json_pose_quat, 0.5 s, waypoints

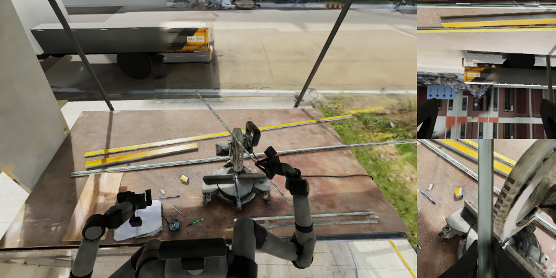R 387 -304 441, 60 64 -48, 73 -68 0, 12. L 283 260 418, 80 1 -60, -3 100 -3, 89. Camera -119 -39 1187, 68 -3 -73, -6 -100 -1
{"right": {"position": [0.387, -0.304, 0.441], "rotation": [0.202, -0.790, -0.342, -0.467], "gripper": 0.012}, "left": {"position": [0.283, 0.260, 0.418], "rotation": [0.448, -0.020, 0.894, -0.006], "gripper": 0.089}}

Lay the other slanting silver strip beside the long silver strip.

{"right": {"position": [0.376, -0.502, 0.422], "rotation": [0.003, -0.781, -0.159, -0.604], "gripper": 0.000}}
